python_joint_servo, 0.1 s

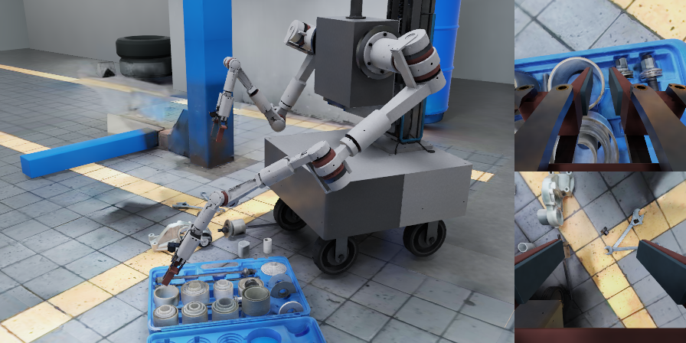R joints 113 -72 -80 -118 21 126 2, 396 -402 360, 28 1 -96, -1 -100 -1, 78. L joints 32 86 12 -39 -54 30 -43, 720 174 97, 49 -15 -86, -30 -95 0, 19. Camera 935 1620 980, -32 -88 -34, -94 34 0
right.servo_j([1.977, -1.263, -1.404, -2.062, 0.361, 2.205, 0.031])
right.gripper.move(0.078)
left.servo_j([0.554, 1.494, 0.218, -0.687, -0.941, 0.527, -0.748])
left.gripper.move(0.019)

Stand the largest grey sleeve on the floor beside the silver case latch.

left.servo_j([0.571, 1.523, 0.234, -0.623, -0.971, 0.496, -0.718])
left.gripper.move(0.018)
